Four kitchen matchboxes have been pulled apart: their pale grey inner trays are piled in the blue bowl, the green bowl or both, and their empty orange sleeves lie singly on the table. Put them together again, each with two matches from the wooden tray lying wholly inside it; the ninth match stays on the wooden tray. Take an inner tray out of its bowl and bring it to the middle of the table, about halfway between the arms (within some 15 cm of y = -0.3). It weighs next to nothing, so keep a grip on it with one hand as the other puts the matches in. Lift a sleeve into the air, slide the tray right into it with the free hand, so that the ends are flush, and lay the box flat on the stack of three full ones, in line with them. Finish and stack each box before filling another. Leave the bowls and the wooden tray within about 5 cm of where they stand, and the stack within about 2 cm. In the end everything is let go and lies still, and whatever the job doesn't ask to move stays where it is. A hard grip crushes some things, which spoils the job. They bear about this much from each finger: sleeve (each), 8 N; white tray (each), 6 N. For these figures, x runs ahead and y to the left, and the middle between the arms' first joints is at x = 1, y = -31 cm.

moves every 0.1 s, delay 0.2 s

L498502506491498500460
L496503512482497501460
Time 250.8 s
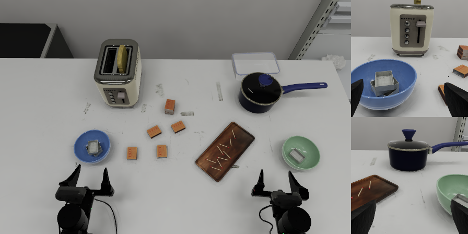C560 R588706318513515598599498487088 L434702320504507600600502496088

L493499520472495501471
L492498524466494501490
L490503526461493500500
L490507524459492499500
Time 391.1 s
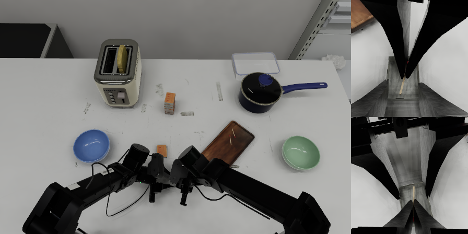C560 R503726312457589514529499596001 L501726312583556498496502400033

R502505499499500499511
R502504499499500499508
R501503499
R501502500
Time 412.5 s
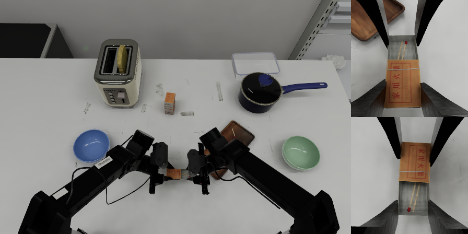C560 R513717316447585500503501600033 L500714316573569497495501400037

R499497502
R499497502
R499497502
R499497502
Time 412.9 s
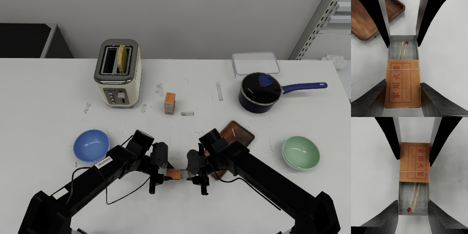C560 R513717316447585501504501600033 L500714316572569497495502400037

R499498501
R499498501
R499498501
hold
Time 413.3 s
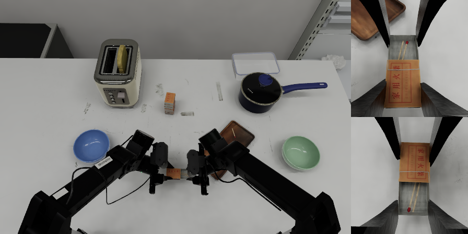C560 R513717316448585502505500600033 L500714316572569498495502400037

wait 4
R495500500
R491500500
R488500500
R487500501
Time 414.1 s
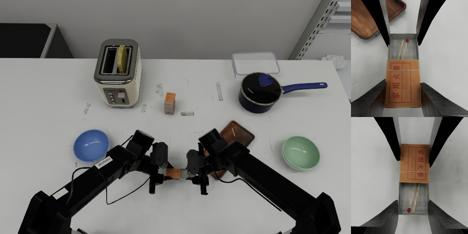C560 R512716316447585503504500600033 L500715316572570498495502400037

R492501501499500500508
R496502501499500500508
R500502501500501499506
R501503502
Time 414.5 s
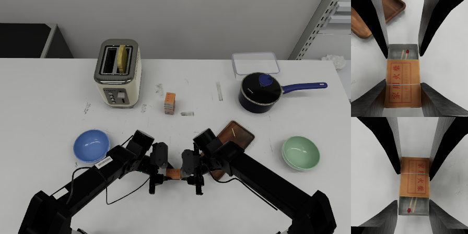C560 R508716316446584502504500600038 L499715316572570498495501400037

R502503502
R502504502
R508504502500501503500
R513504502500501507500
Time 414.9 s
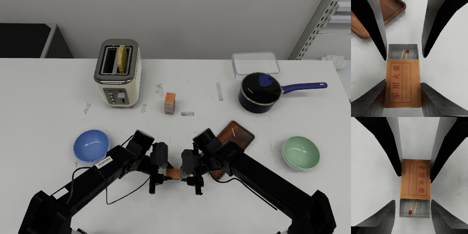C560 R508716316446584502504500600041 L500715316572570498495502400037

R516502501500501510500
R514499500501500512500
R507498499500499508500
R501498500500499504500
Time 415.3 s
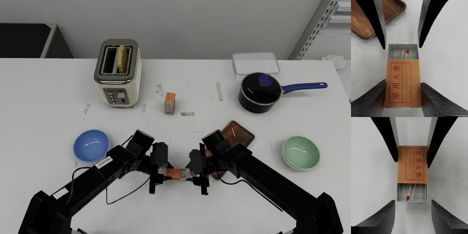C560 R513717317440580503507501600041 L500715316572570498495502400037

R497498499501499502490
R497499499501500501490
R493499499500499501494
R491500499
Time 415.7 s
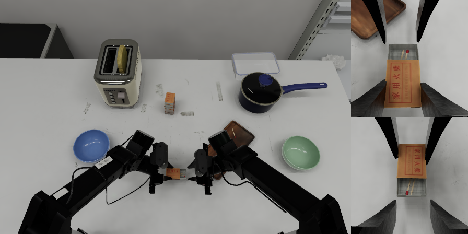C560 R514717317436577503506501600035 L500715316572570498495502400037

R493500500
R493500500
R493500501
R492500501
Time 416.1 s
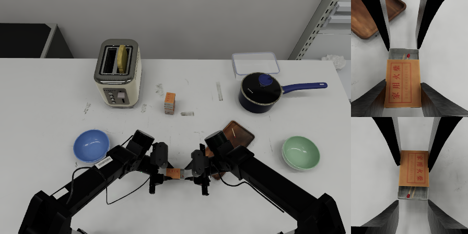C560 R511717316435576502505501600032 L500715316572570498495502400037

R495500501
R496500501
R497500501
R496501501
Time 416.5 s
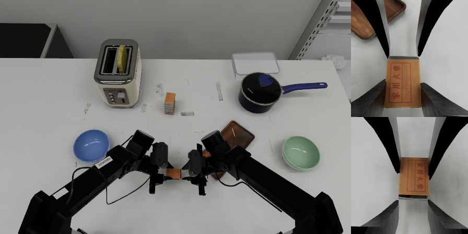C560 R509717316435576502505501600032 L500715316572570498495502400037

R496501501
R497500501
R498500501
hold
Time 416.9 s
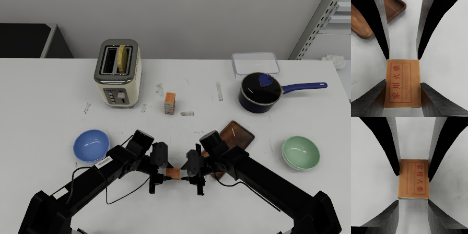C560 R508717316436576503506501600032 L499715316572570498495502400037

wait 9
R514491500 L495494508500493500500
R529483499 L489488517500486500500
R534476498500500499522 L489485537501474500500
R529476496499500498522 L490487552500465502500
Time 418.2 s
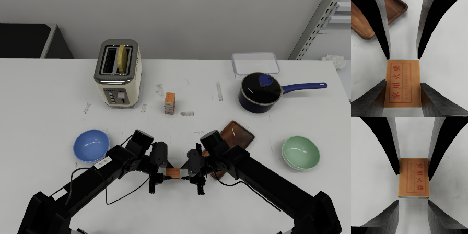C560 R510715317435576503506501600032 L499713317572569500498502400037

R517486495498500499514 L493487561500460502500
R509496495 L493487563500458502500
R505502496 L492489562499457501500
R504502496 L491488562499457501500
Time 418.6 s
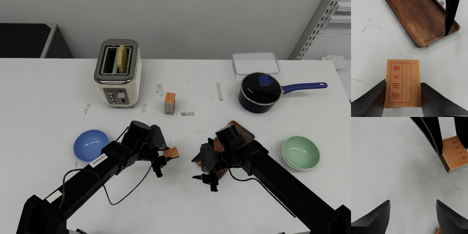C560 R517707317434575504506500600053 L498707335567569529537503407037

R504502496 L491488561500457501500
R504502497 L490488561500456502500
R504502497 L489490555499459502500
R503502498 L487492550499461502500
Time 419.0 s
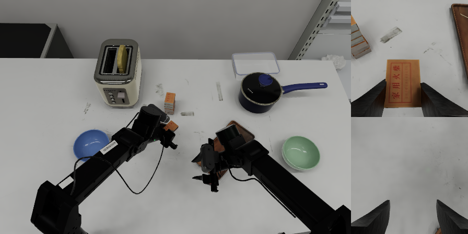C560 R517707317434575504506500600054 L498701357545569557576503435037

R502501499 L486496538499469502500
L487499528499475503500
L488501515499485503500
L490503507500492503500
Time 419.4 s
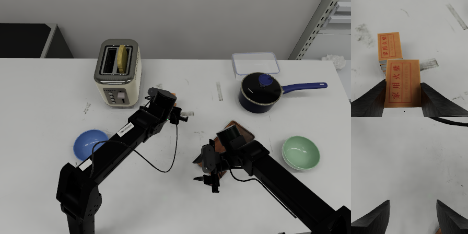C560 R518708316435576503506501600054 L498697374520569570595502470037

L491503503500495503500
L492503503500496503500
L492503503500496503500
L492503503501496503500
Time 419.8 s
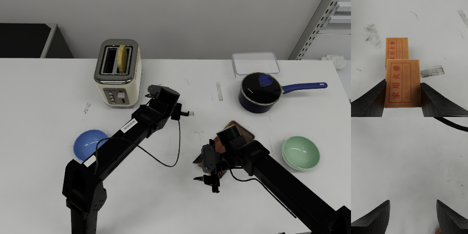C560 R518708316435576503506501600054 L497697376515569570597502477037

L494502502501497503500
L496501501
L497502501
L499502500
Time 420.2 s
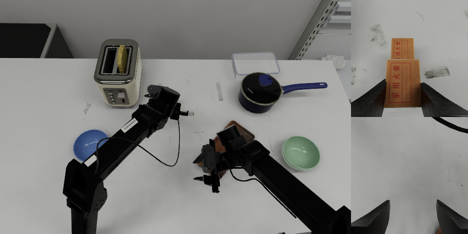C560 R518708316435576503506501600054 L496697377512569571598505480037

hold
L502502510
L503503521
L505504530
L505504533
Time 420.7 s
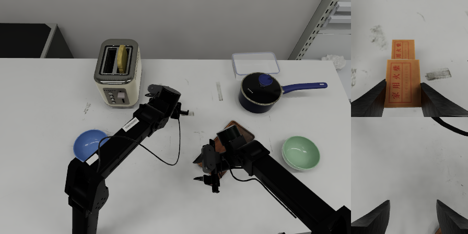C560 R518708316435576503506501600054 L496698379511569571598505480037

L505508524
L504513513
L503509505
L503503502
